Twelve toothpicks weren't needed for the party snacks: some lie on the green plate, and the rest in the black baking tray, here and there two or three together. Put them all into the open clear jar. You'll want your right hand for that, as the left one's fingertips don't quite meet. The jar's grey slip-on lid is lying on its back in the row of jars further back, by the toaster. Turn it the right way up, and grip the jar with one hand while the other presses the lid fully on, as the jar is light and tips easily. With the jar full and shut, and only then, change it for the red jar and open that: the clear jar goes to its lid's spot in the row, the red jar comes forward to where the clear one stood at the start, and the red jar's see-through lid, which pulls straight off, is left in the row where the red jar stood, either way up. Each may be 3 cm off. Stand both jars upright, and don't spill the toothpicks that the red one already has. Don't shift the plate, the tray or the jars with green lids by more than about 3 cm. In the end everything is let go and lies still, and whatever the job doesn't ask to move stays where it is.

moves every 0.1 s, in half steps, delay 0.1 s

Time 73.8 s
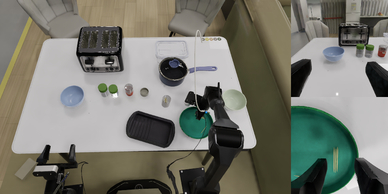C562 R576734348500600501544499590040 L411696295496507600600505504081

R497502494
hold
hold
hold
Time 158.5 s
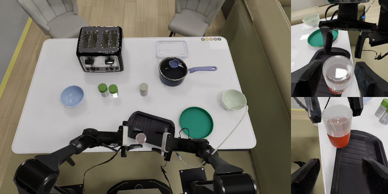C562 R511721306419554524517483597063 L496708306592539507497524403046

L527512507483492489490
L524508510484490490490
L520502514486490489490
L517498517487488487490
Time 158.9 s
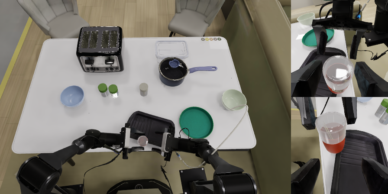C562 R511721306419554524517483597063 L498710304591540504495522403046

L514498520487488487490
L514496520489488489490
L516496518489488489490
L514492517490490490490
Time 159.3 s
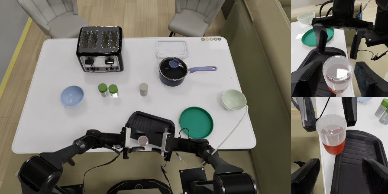C562 R511721306419554524517483597063 L499711304591540504496520402046

L510490515493490490490
L506488511494494492490
L503490506497496494490
L501494501
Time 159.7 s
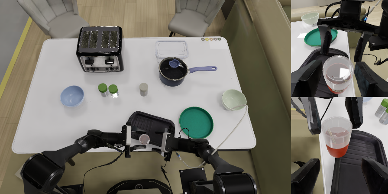C562 R511721306419554524517483597063 L500711306593537507501516401046

hold
hold
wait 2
R483508503
R468514505
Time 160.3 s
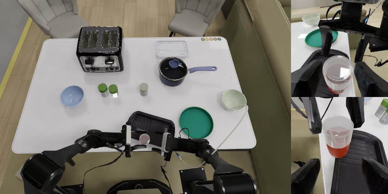C562 R511721306419554523517483597063 L500710306593537507501516401046

R462516508
R463512512
R466508515
R469504514
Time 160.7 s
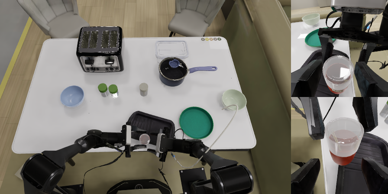C562 R505724306419555522516484597063 L500710306593537507501516401046

R470500516
R470498516
R480496514
R489494511
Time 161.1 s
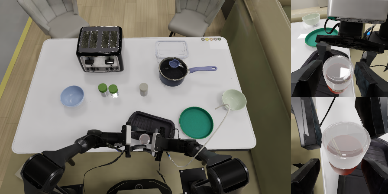C562 R501725307420555522517485597063 L500710306593537507501516401046

R494492509503500503460
R496490507503498503460
R494490506506498503460
R493490504504498504460
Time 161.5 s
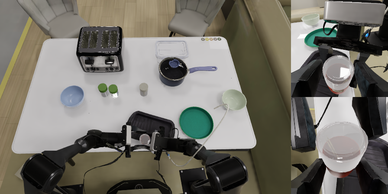C562 R500726308420555523518485597044 L500710306593536507501516401046

R494490503503498503460
R494490503503498503460
R496492501
R496492501
R496492501
R497494500
R497494500 L500498497
R497496500 L500492497
R497496500 L500482494
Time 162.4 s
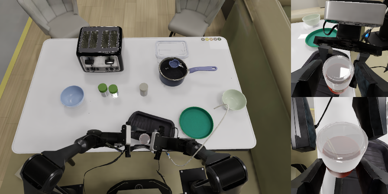C562 R500725308420555524517483597044 L500710306593536507501516401046

L500474492
L498460490
R504504499 L500446489
R506508500 L496444504
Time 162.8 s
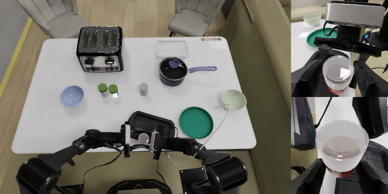C562 R499724308418552523516483597044 L499708306592538508502516401046

R506508500 L489452520
R514502522496506499490 L488462541501498493490
R520496545496512501490 L488464558503492491490
R530490566494514503490 L499460566505484483490
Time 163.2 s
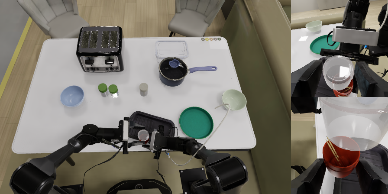C562 R500724310419553524517483597044 L498697309594534507501518402046

R536490575492516506490 L508462572505480480490
R535490567492514506490 L511466569505478480490
R539492563490514507490 L511464575507476479490
R543492565490514507490 L509462576508472477490
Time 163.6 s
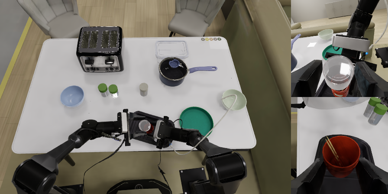C562 R505722322420552530526485595044 L500691317596524516511521403046

R546492567490516507490 L508462578508470477490
R549494567492516506490 L507464579507468479490
R552496567492516506490 L505466578508468480490
R555496567492516506490 L502466575507470482490
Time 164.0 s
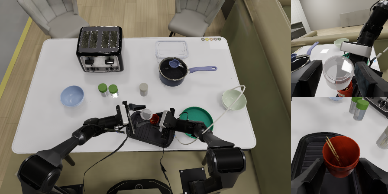C562 R513721334422552535534489593044 L502685329595511531528523407046

R556498566492516506490 L497468575508468483490
R557498567492518506490 L492468574507468484490
R556500566492518506490 L491470569507468484490
R556502569492518506490 L488472569507468484490
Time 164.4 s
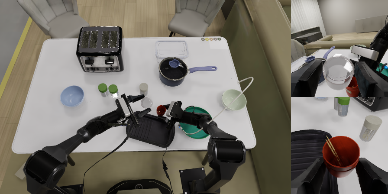C562 R522722345424552539542494590044 L502682340588501547545523414046

R555502570493518504490 L484474568505466486490
R553502566493518504490 L484476562504468487490
R545508566493518504490 L478478568504464487490
R539514569496518504490 L471480575504458487490
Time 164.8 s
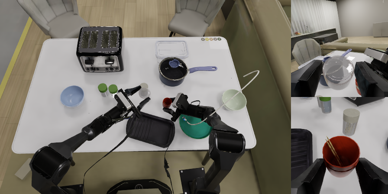C562 R530724356426552543550498587044 L499680352577495563563519425046

R526508548497514503490 L479482553504470490490
R512514545499512501490 L475488551503470491490
R501520551501512501490 L472490554500466492490
R489528551501512501490 L465500558497458494490
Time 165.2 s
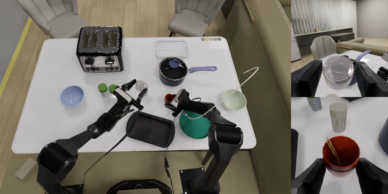C562 R532728362427552544552502585044 L495682361564493577577514438046

R478530546501510501490 L460510558493456496490
R486512531504508499490 L458520551490458499490
R496494521506508497490 L461526546489460500490
R504482516507506499490 L466534534486462500490
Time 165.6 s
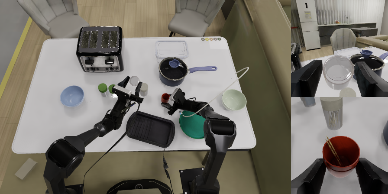C562 R528736367428553544555505584044 L486690372537501593592507463046

R507478515507506499490 L471538527483464503490
R509478514506506500490 L486516514492480503490
R507478513506506500490 L492518509490484504490
R506480511506506500490 L494526506486484503490
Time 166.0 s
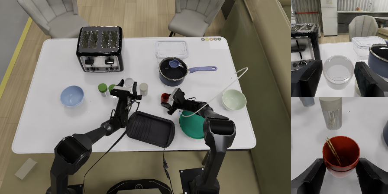C562 R528736368428554545555504583044 L480701376517513598598503483046

R506482508506504500490 L501516504489490506490
R503484506 L506526503486492506490
R501492501 L509534503483492506490
L511518503489496506490
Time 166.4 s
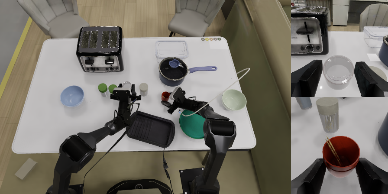C562 R529734369429552547557502582044 L476711376503527596600500497046

L516524504489500506490
L518530507487500504490
L523514508493506504490
L523512514494508506490
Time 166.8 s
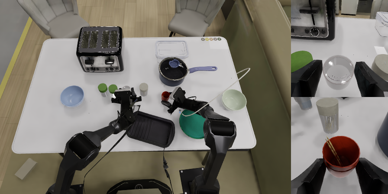C562 R529734370429552548557502582044 L475722376494539592600500507046

L526508520499510504490
L527506524499512504490
L523498522501512504490
L521488524504514504490
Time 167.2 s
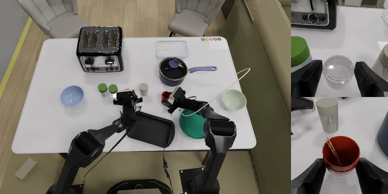C562 R529734370429552548557502582044 L476730377491545589600500510046

L519480527507514504490
L517476528507514504490
L517474528507514504490
L519472527510516504490
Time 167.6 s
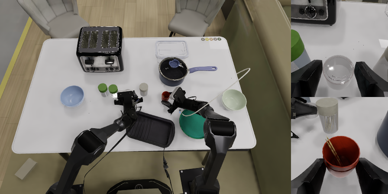C562 R529734370429552548557502582044 L476733378490547588599501510046

L519472527510516504490
L519472527510516504490
L520466525510516504490
L521464521510516504490
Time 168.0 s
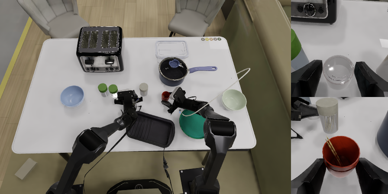C562 R529734370429552548557502582044 L475735380490547588599501511046

L520464517510516504490
L521464515507516504490
L520464514507516504490
L520464514509516506490
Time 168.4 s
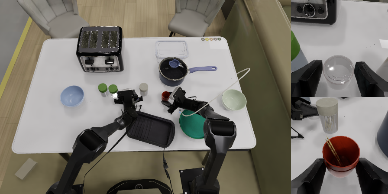C562 R529734370429552548557502582044 L475735381490547588599500511046

L519466513509514506490
L516468510509512503490
L510470507509508503490
L504476507506504500490
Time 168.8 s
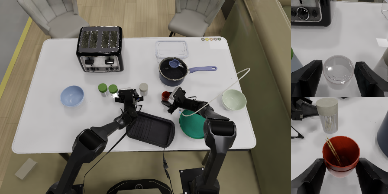C562 R529734370429552548557502582044 L477734382494546589600502506046

L500488503
hold
hold
hold
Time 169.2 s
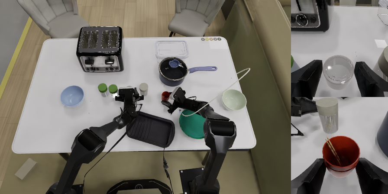C562 R529734370429552548557502582044 L478732383496544590600502504046

R500510494 L499512501
R501520490 L497522503
R500526492 L497528503
R499528496 L496536501
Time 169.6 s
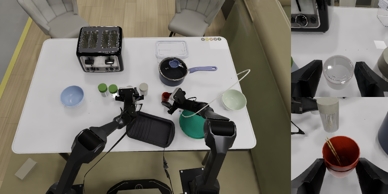C562 R529735369429552548557502582044 L478731383496543590600501504046

R500528497 L497536500
R499528496 L496530499
R497524494 L496524499
R496520496 L496520499
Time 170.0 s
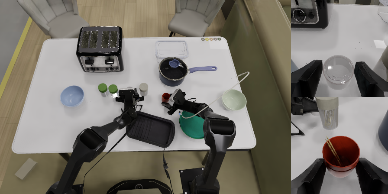C562 R530737369430552549557500582044 L478735383497543590600501503046

R496516496 L496518499
R496514496 L493516499
R496512496496498501521 L493514499499498504518
R496512496496498501520 L493512499499498504518
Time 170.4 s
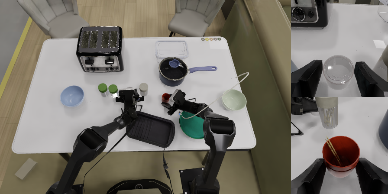C562 R530738369430552549558500582044 L478736383497543590600500503046

R496508496497498500517 L493512499499498504514
R497504497 L494510500
L494508500
L494508500
